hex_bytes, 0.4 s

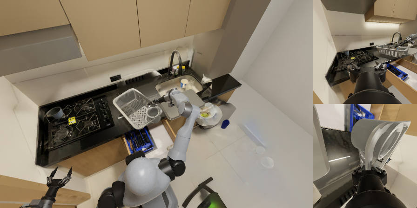R -72 1063 806, -83 55 6, -49 -69 -52, 23. L -594 950 207, -4 26 96, 100 3 3, 90. Camera 1185, 0 80 61, 100 0 0

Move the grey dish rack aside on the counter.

80585594E6AAA10661FFF800800800800800800000
